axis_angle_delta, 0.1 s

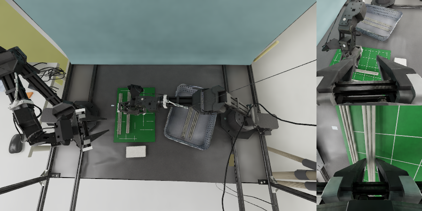R 35 175 31, -2 42 -91, 2 -91 -42, 18. L -74 210 270, 31 -83 -47, -95 -28 -12, 39. Camera -141 -5 809, 27 1 -96, 2 -100 0

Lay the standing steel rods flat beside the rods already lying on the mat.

right position: -0.5 0.6 1.0; rotation: 0.88 -0.01 0.47 1.9; gripper: 1.1
left position: 0.0 0.0 0.0; rotation: 0.31 0.50 0.81 0.1; gripper: 4.0
